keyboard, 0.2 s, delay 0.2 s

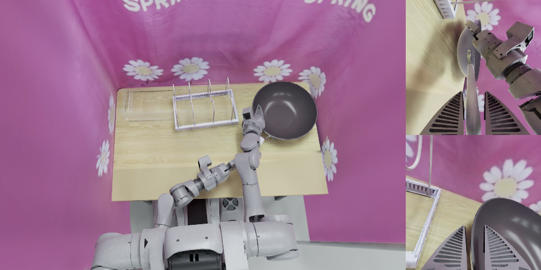R 245 1256 607, 19 55 81, 91 -41 7, 35. L 182 1204 339, 85 16 51, 10 -99 14, 41. Camera 1327, -1 94 35, 100 1 0

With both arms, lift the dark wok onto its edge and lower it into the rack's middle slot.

R> x35 L> r1 x41
